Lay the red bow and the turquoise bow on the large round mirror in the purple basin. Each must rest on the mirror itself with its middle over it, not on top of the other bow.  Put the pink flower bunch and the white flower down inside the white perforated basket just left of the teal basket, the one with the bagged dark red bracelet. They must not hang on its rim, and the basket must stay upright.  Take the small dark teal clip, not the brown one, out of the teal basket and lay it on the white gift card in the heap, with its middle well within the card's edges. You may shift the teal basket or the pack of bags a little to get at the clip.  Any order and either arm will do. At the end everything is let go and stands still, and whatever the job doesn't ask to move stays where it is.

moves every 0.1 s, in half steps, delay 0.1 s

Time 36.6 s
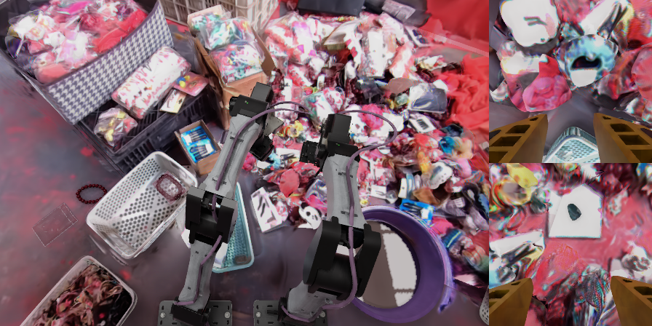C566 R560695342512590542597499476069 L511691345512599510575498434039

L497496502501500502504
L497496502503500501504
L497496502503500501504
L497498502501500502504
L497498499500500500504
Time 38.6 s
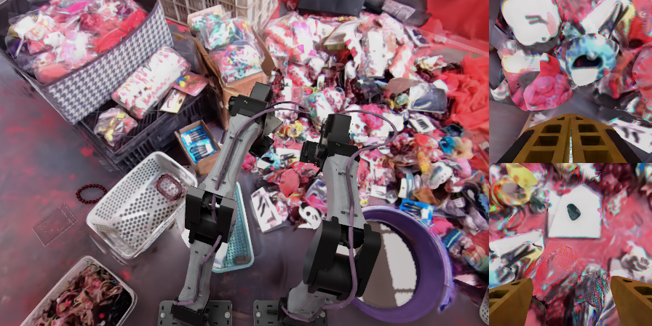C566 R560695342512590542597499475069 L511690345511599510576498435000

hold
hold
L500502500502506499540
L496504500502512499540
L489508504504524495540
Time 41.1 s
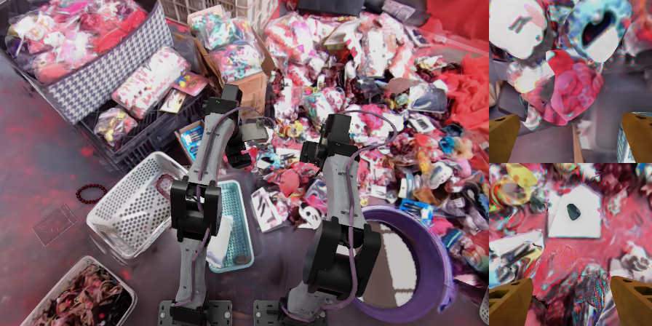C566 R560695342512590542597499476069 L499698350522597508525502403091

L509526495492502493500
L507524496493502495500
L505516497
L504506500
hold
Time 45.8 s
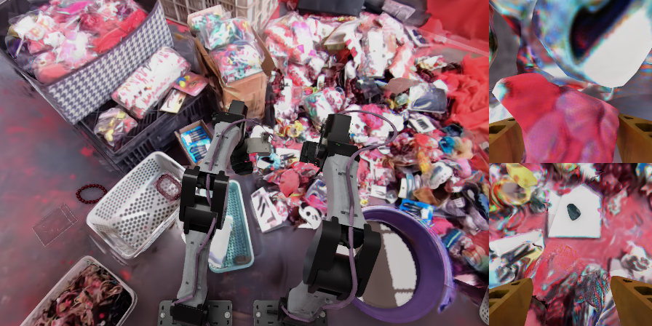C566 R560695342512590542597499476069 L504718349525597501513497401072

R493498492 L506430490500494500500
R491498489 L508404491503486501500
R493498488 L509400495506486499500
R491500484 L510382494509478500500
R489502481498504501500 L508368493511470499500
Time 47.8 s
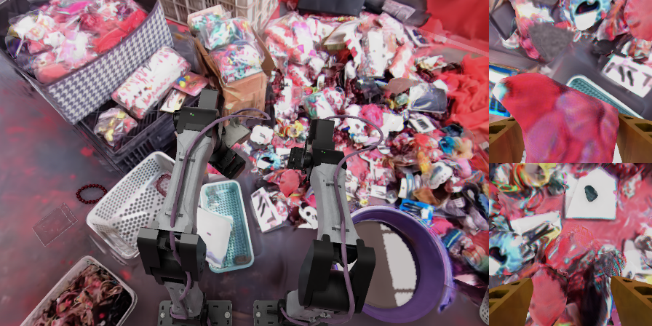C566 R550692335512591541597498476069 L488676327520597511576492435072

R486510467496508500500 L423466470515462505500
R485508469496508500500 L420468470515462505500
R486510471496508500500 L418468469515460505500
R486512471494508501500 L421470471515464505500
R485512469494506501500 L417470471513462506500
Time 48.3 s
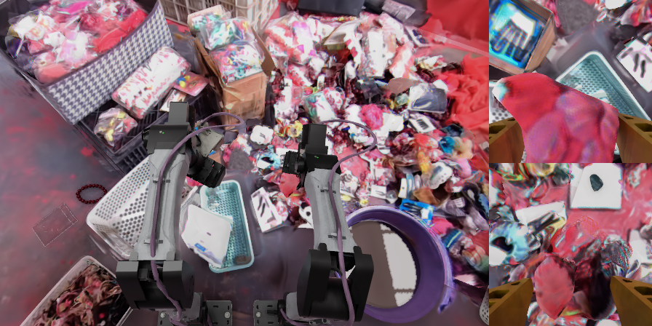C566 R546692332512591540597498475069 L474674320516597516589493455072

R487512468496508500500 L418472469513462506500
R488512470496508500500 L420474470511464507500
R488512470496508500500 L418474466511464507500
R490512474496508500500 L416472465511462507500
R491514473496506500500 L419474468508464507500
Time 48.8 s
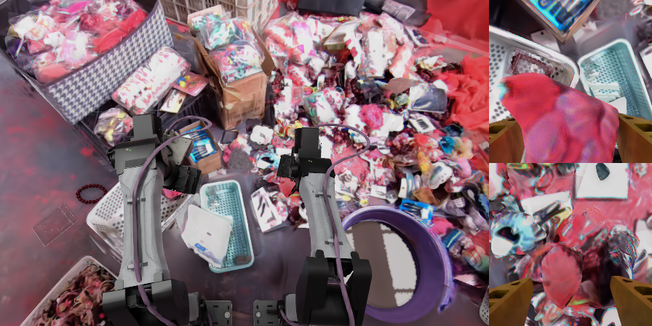C566 R542693329512592538597498474069 L459672313511597520597494478072

R490514474496506500500 L418474466509464508500
R490516474496506500500 L416476463507464508500
R491514475496508500500 L423478461507466508500
R493516476496508500500 L420486461507464508500
R493514476495508499500 L420496461507464508500
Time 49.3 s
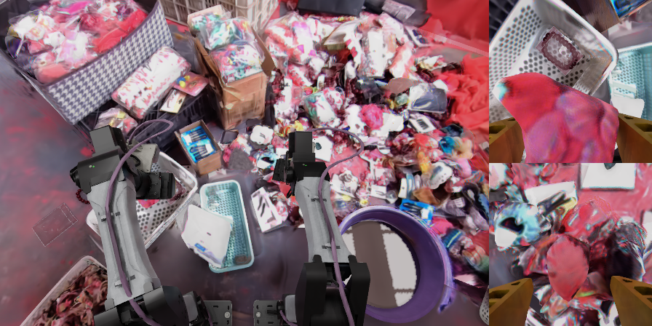C566 R539694326512592537597498474069 L441671306505597523600494504072

R493514476495506499500 L425500465508466509500
R494514478496506498500 L431516475509464511500
R496514477497506499500 L437532483510464513500
R499514478497508499500 L443536489510466513500
R498514480497508499500 L448544498510464513500
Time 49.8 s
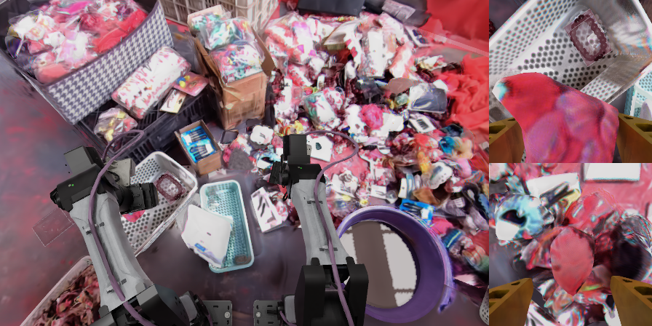C566 R537695324512592536596498474069 L431678300502598521597493524072

R496512481497506499500 L453548506512460516500
R496514481497506499500 L459550509512462516500
R498514485497506499500 L463552512512460516500
R499516487497506499500 L464552518513458518500
R502516487499506498500 L468550521513458518500
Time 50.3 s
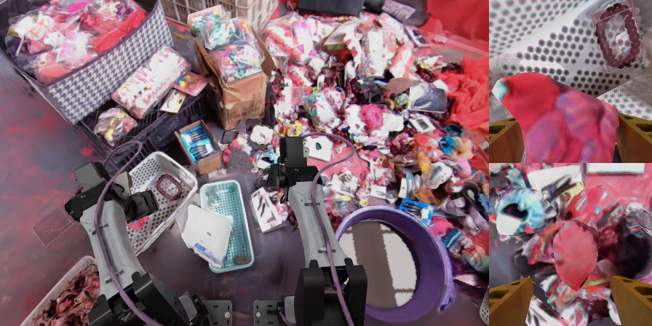C566 R535696323512593535596498473069 L428694298497598520589493544072

R502518487499506498500 L468554521512462516500
R504516491499506498500 L470552524512468516500
R504512495 L469550522509472516500
R505510497 L472530520508480514500
R505512497 L472520520508486514500
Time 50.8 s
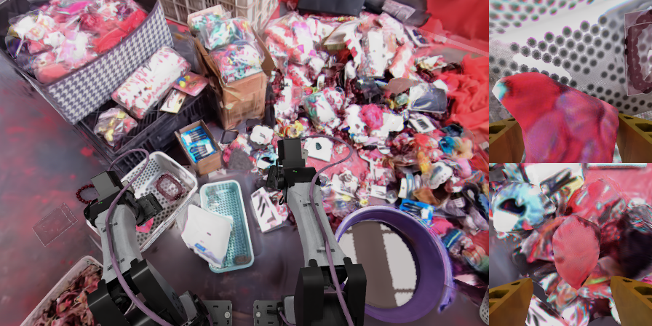C566 R535697322512593534596497473069 L427707299492598519579495561072

R504512495 L475516517508492514500
R504514495 L479520512507496512500
R506514494 L482520508504498511500
R506516494 L481516511504498511500
R506516494 L481508511504498511500
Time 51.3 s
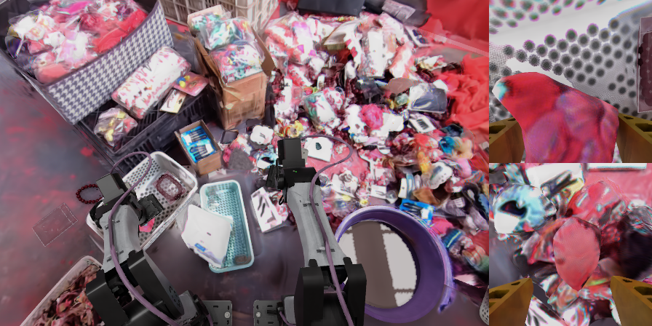C566 R535697322512593535596497473069 L425712300490597520577495563072

R506516494 L482506508504498511500
R506516494 L483508507504498511500
R506516494 L484512504503498510500
R504514495 L484510504503498510500
R503508498 L485502506503498510500
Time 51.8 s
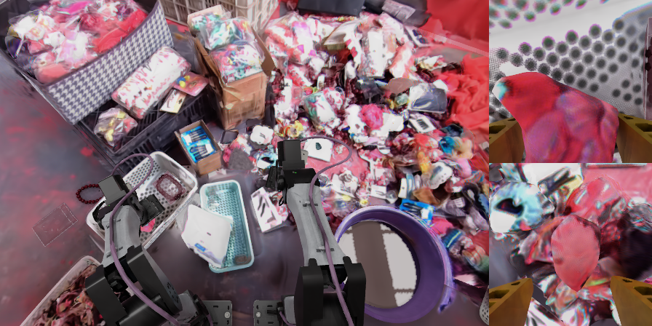C566 R535698322513593535596497472069 L425715300489597521577495563072

R503504501 L483496507503498510500
R502504499 L483494507503498510500
L484494504503498510500
L484494504503498510500
L488494502502498508500
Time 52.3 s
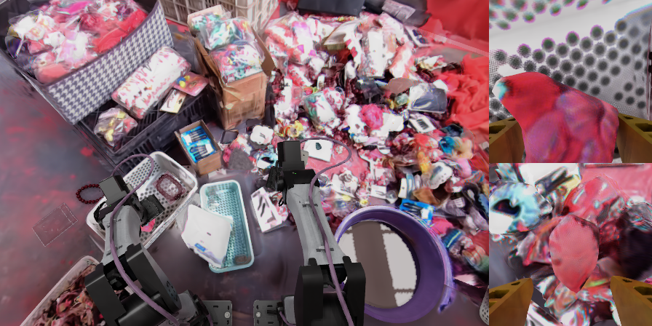C566 R536699322514593535595497470069 L424716301488597522577495563072

L491494500501498506500
L496496500
L497496499
L500496500
L501494502
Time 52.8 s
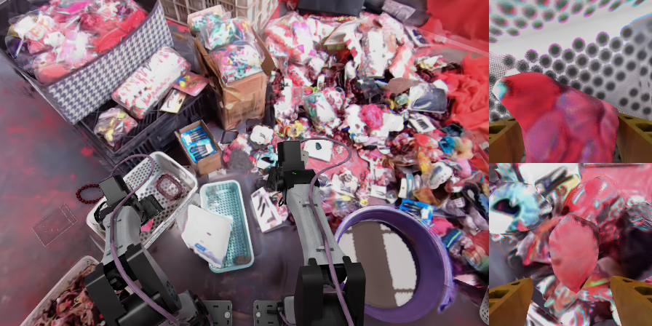C566 R536699322514593535595497470069 L423716301485596522577497564072

L501494502
L501494502
L501496502
L501496502
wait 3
R501506502 L500498500500500500518
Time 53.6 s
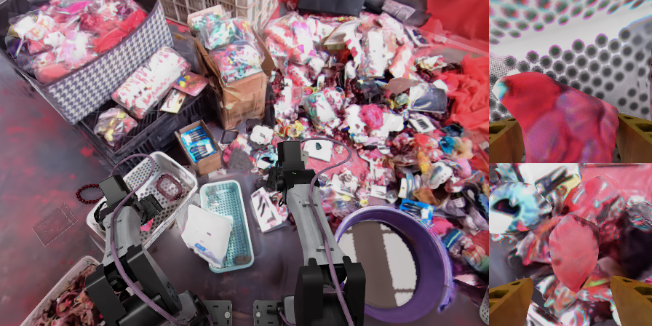C566 R536699322514593535595497470069 L423715301485596522577497564072

R501512502497502499500 L500498500500500500518
R502518503497506499500 L500496500500500500511
R504520507497508499500
R506524510499508498500 L502478499
R507526512499508498500 L502460499
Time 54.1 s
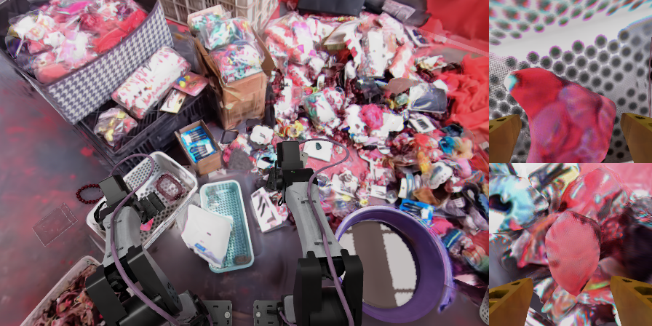C566 R536702322515594532595496469069 L423715301484596523577497564089

R507524512502506499500 L503432501
R507522512 L501410506
R505514513 L502416503
R503510514 L514422504497508499500
R505510513 L524428502495514499500
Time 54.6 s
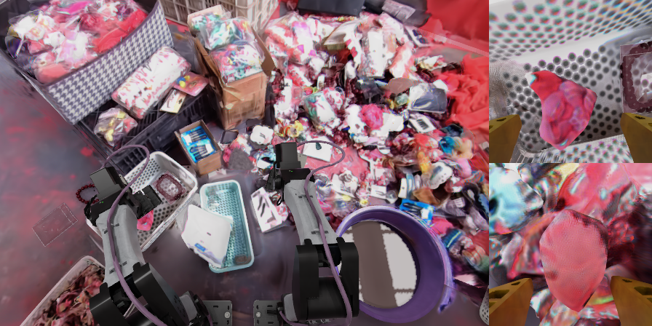C566 R536707323515594530594495468069 L423701303483595525577497564089

R505510513 L530422508496522500500
R506508510 L522438506498518501500
R507506508 L523442508498520501500
R507504508 L523452508498522501500
R506504506 L524452514498524501500
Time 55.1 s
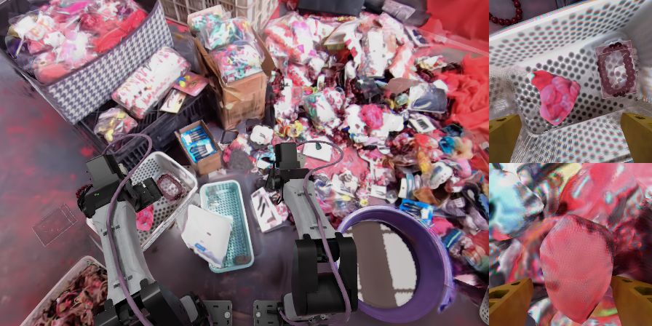C566 R536709324516594531594495467069 L427689305484595527583498556089

R506504506 L521454516501522502500
R506504506 L519460512501518502500
R506504506 L515468510503514501500
R505502504 L512472509502512499500
R505502504 L508474509502512499500
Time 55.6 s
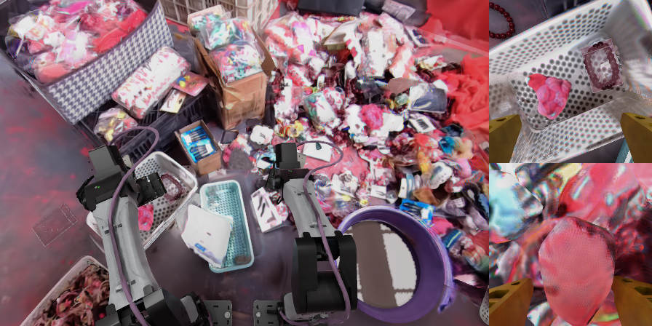C566 R536710324516594531594495467069 L431682307485595528588500548089

R505502504 L509472511503512501500
R505502504 L510476513503512501500
R505502504 L511476512503512498500
R504502502 L510478513503510498500
L506482510503508498500
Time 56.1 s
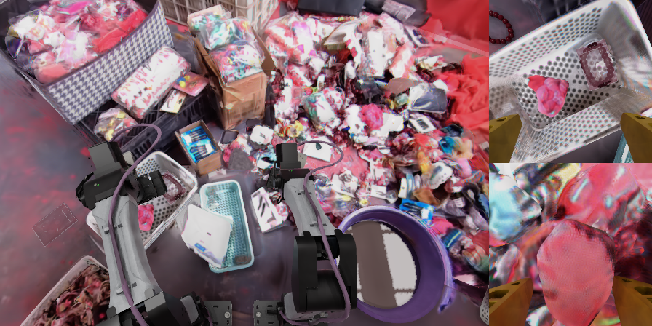C566 R537710325516594531594495467069 L432679307486595529590500544089

L505488509502506499500
L502490508502506499500
L503490510502506499500
L501490511504504500500
L500492509
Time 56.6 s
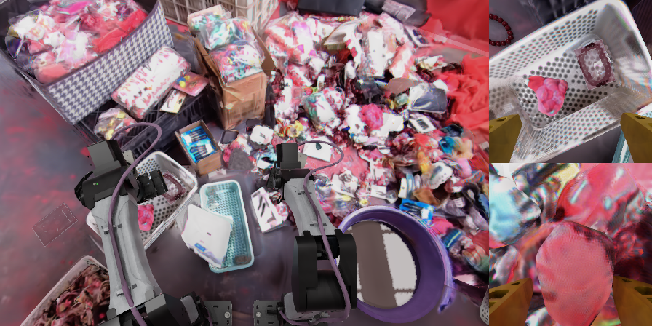C566 R537711325516593532594495466069 L433677308486594530591500542089

L501500506
L500500504
L500500504
L498500504
hold
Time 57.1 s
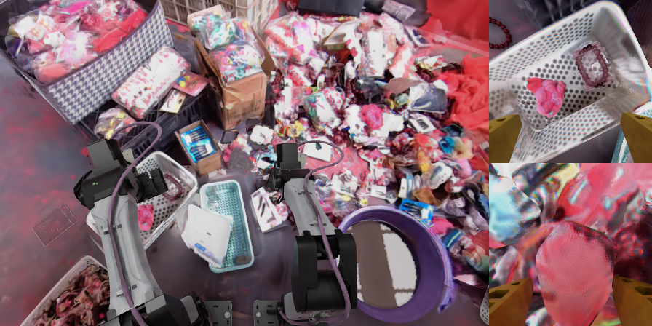C566 R537711325516594532594495466069 L433677308487594531591499541089

hold
hold
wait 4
R500500500500500500494 L500502500497500499505
R500500500500500500494 L500502500497500499505
R500500500500500500488
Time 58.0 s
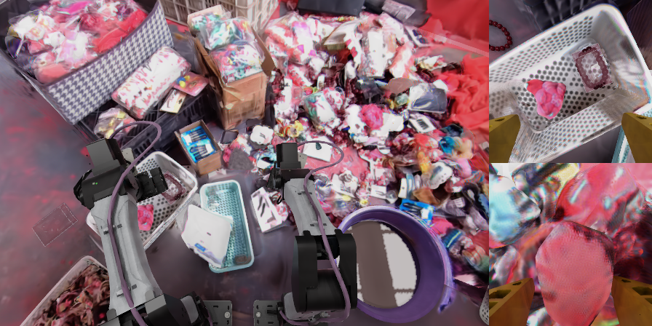C566 R537711325516594532594495466064 L433676309487594532591499541093

R500500500500500500488 L502504496
R498500501500500500488 L502504496
R498500501500500500488 L501504495
R498500501500500500488 L501502495
R498500501500500500488 L501502497
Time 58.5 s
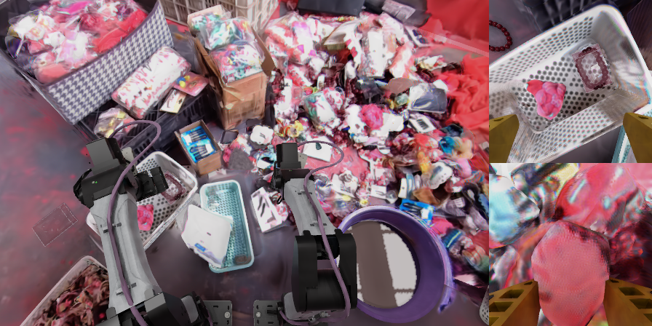C566 R537711325516594531594495466050 L433676309487594531591499541093

R500500500500500500494
R500500500500500500494
R500480496500500500494 L515500503501502502500
R500462493500500500504 L532498507503504501500
R501432486500498500500 L551498512503508501500
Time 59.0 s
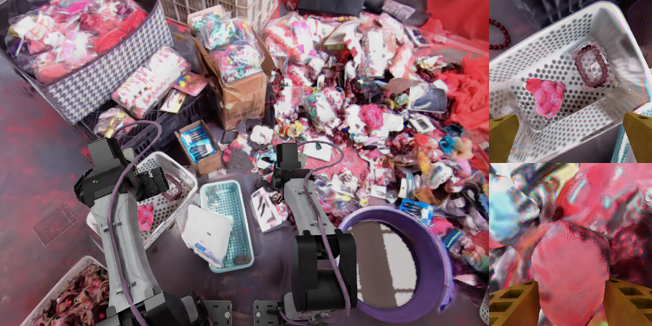C566 R537711325516594531594495466050 L434677309488594531592499540093

R502406483500496500500 L563498513504506502500
R503394485 L555498508504504502500
R509392476503494501500 L557498507504502502500
R515400462499492503500 L556496509506502503500
R520404450497490502500 L563496513506502503500
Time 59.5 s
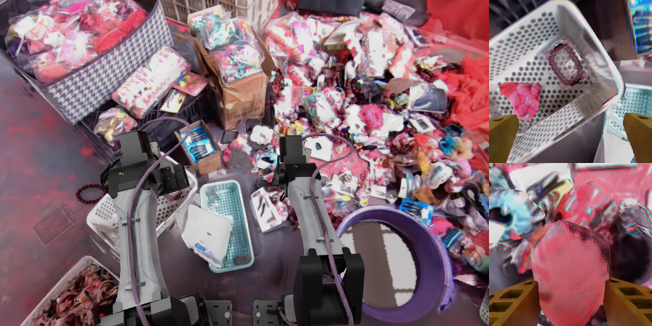C566 R538698323516594531594494467050 L447677313491594532595498531093

R511422459498490504500 L547496510506500503500
R516430452498488504500 L546496513506500503500
R525438442498486504500 L548496516506500503500
R536436431499486505500 L557496523507502505500
R524442445502488503500 L546496520506500503500
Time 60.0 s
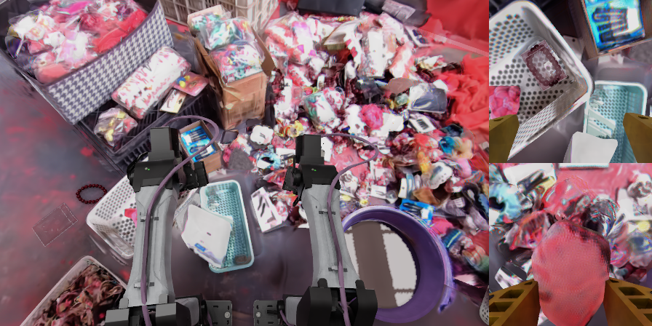C566 R545686315515594529595494470050 L460677316493594533597498525093

R525456442500486504500 L541496527506500503500
R529472437499484505500 L545494534506500503500
R539476427499484505500 L554492543507502505500
R529482437500486504500 L545494534508500502500
R523484439500482504500 L540494534508500502500
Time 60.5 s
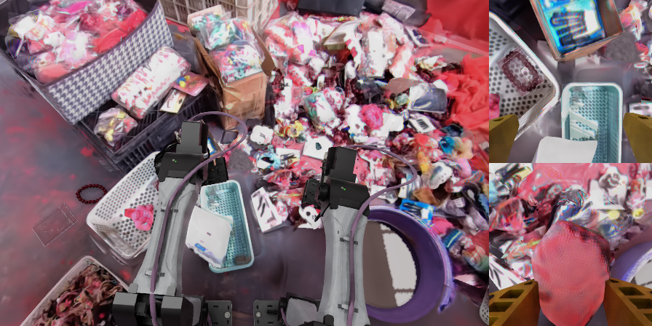C566 R555680304515594529596494472050 L473677321495594535598499518093

R526490437499480505500 L542494538508500502500
R535492429499480505500 L553492548509502504500
R523490443500482504500 L545494539506502503500
R519488445501478506500 L542496541506502503500
R522490441501478506500 L539494544506502503500
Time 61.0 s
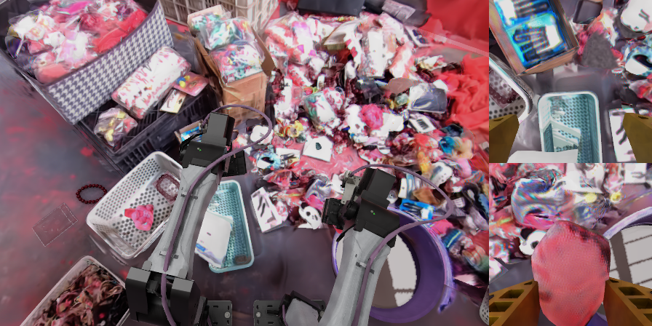C566 R565679292513595528597494475050 L484677327497593536599498513093

R532490431501480506500 L549494553507504505500
R516490447503480505500 L539498540506502503500
R512490449503476505500 L537500541506502503500
R516490447503476505500 L534498547506502503500
R528488436503478505500 L542494561506504503500
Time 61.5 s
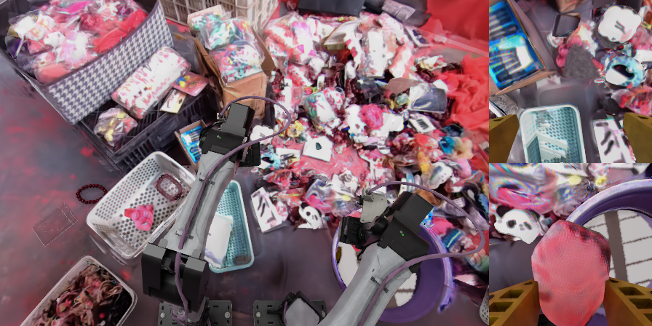C566 R574679280511596526598495480050 L494676335498592539600499508093

R515488454505478504500 L531498547504504502500
R516486459506476503500 L533506541502504503500
R523482459507476505500 L531510542502506503500
R537482449507478505500 L541510555502508503500
R526482465506480503500 L532512544502506503500
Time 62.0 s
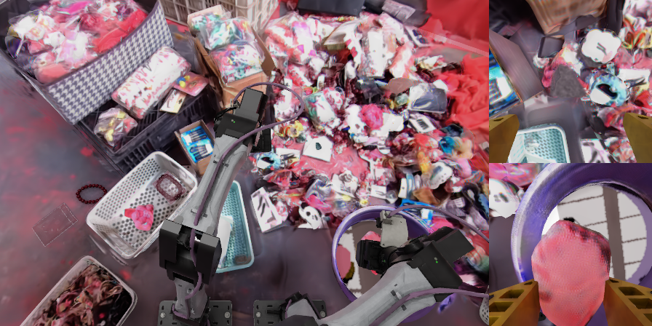C566 R585679265508597525599496484050 L503676347501591542600498503093

R522488467508476502500 L530524540500508504500
R522490462508476502500 L527532540500510504500
R536492450508478502500 L534538552503510505500
R524490466508482502500 L528534541502510503500
R519512480508480502500 L526544538504510502500
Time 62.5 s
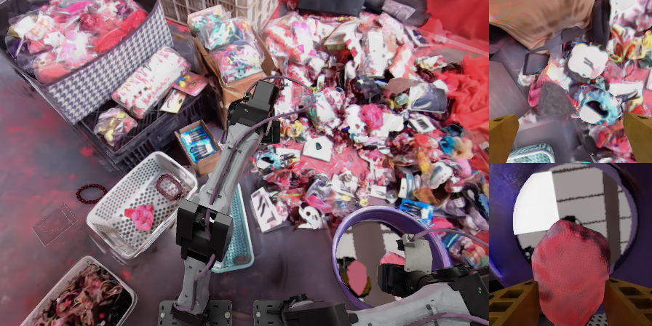C566 R593681255506597524599497489050 L509681355502591542600499498093

R514532485508480502500 L523548540505510501500
R518550483508480502500 L525554548509512500500
R511568491508484502500 L527566547507512500500
R507568508509484500500 L523564540506512499500
R501560518510486497500 L521558532506512499500
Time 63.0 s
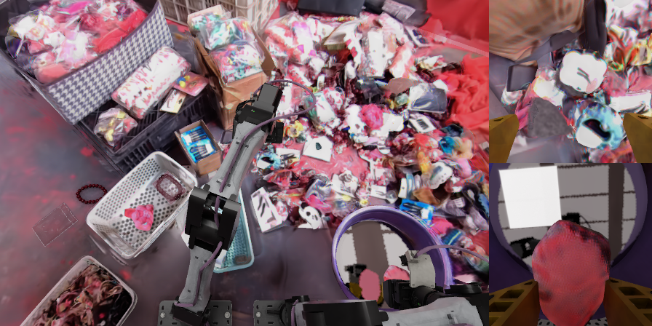C566 R597691249501597523600500497050 L512691361503590543600501493093

R504538519509490495500 L516544523505510497500
R504528519509494495500 L513540518503508498500
R502524520510496497500 L510540517502506499500
R498526520509496500500 L508542514502506499500
R495522519510496501500 L506542510
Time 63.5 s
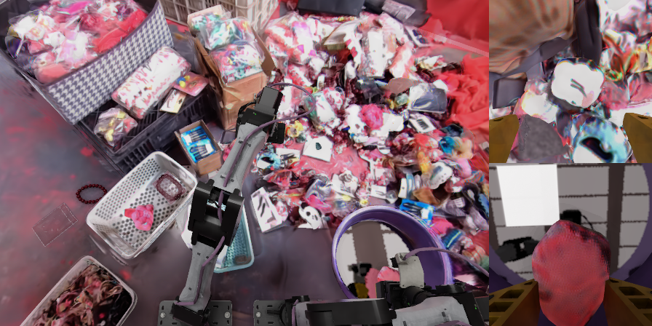C566 R598700249502597523600498500050 L515697365506589545599500488093

R495516519510496501500 L505538509
R494510517510496501500 L505532509
R492510518508496502500 L502532508
R490510519508496502500 L502534508
R488512519508496502500 L500534509
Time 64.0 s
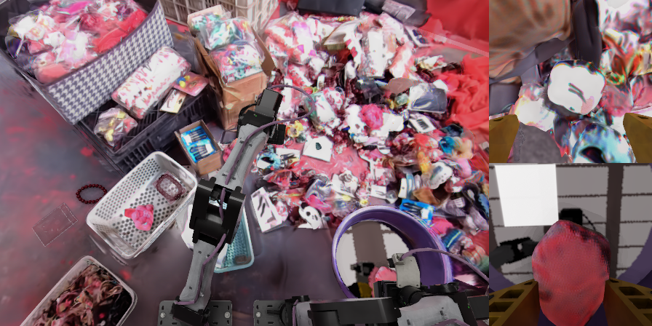C566 R599704249503597524600497500050 L516700367506589546599500487093

R488510519509496504500 L501532506
R489504518509498504500 L500526504
R491500517509498504500 L502520503
R488496516509498504500 L502520503
R487496517509498504500 L501520502
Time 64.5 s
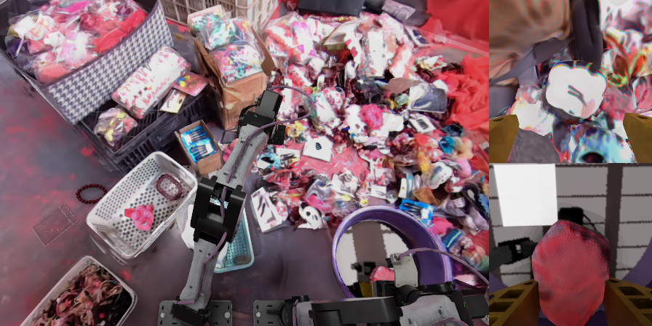C566 R599706249504597524600496501050 L516701367506589545599500487093

R486498515507498505500 L501520502
R486496515507498505500 L500520500
R487496514507498505500 L500516500
R488496511506498503500 L499510498
R490496506
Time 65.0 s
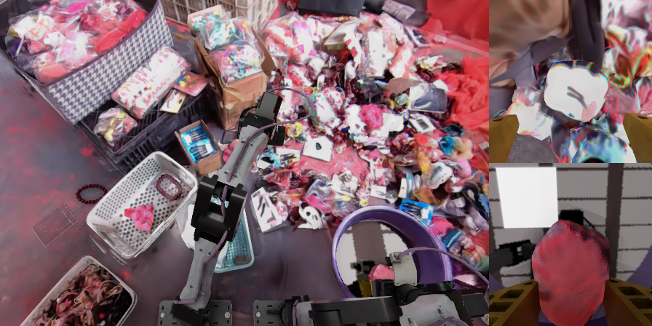C566 R599706251503597526600497501050 L516704368506589545599500486093

R492498502
R496496500 L500494500
L500494500
L500494500
L500494500
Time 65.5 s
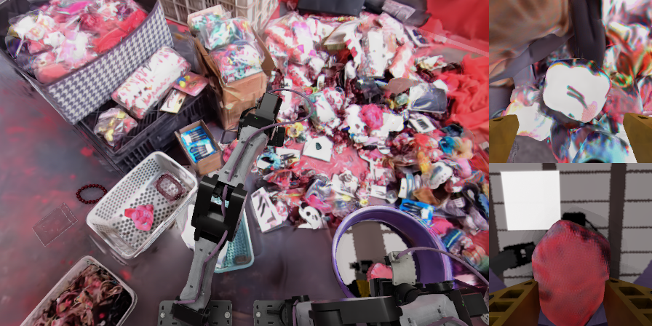C566 R597706252501596528600499501050 L516705367506589545599500486093

L500494500
L500494500
L500494500
L500494500
L500494500
R502500499500500500518 L502500503
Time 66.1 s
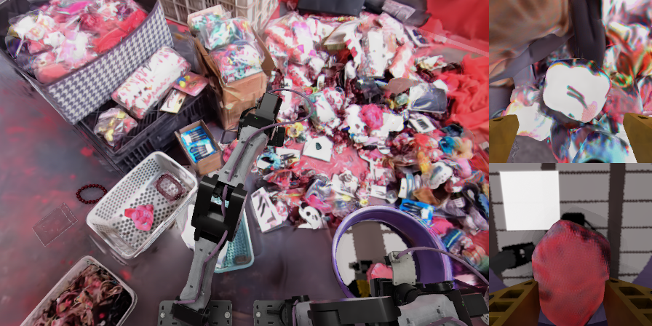C566 R597706252502596528600498501050 L516705367506589545599500486093

R502498499500500500518 L506506506498500501500
R500498500500500500512 L509514511
R500496500 L512524516497500502500
R502476499 L510540517495498503500
R501458497 L510550517492498502500
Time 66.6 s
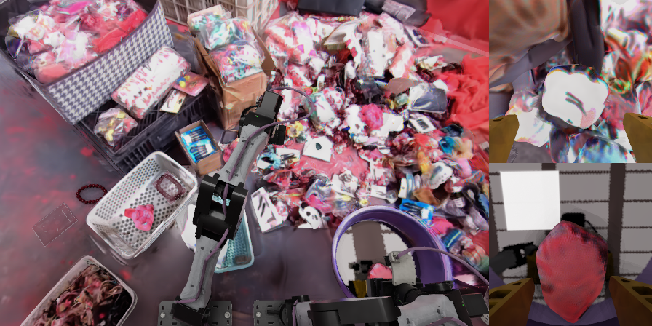C566 R597705251501596528600498501067 L517705370506589545599500486093

R503428501 L508548514494498501500
R501410502 L507540512
R495416503 L503530510
R480424514503488505500 L505524513
R469436522505480509500 L504522516
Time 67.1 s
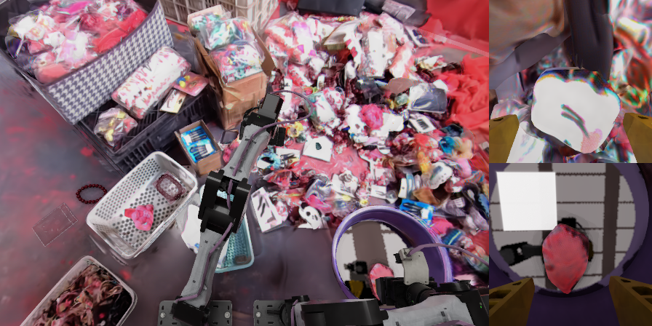C566 R598692252504596528600495502067 L518713371505591542599501486093

R468444525506476510500 L505522518
R469454527508474509500 L504520516
R471464526507476508500 L505516513
R475472526507478508500 L505514513
R481478523507480508500 L505512513
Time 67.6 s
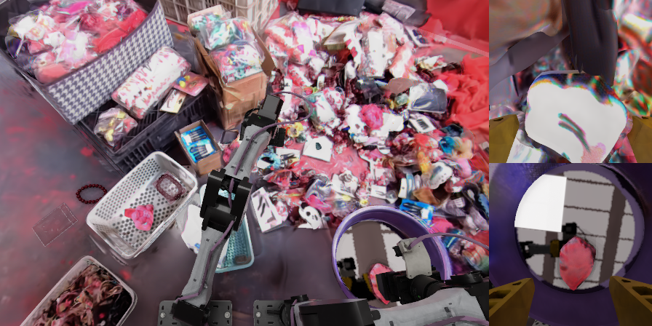C566 R593682257496595531598499518067 L518716372505591542599501486093

R488480519506484506500 L505512513
R492486514505488504500 L503512510
R492490514505490504500 L503510510
R495490515503490505500 L504510511
R496488516505490504500 L504512511
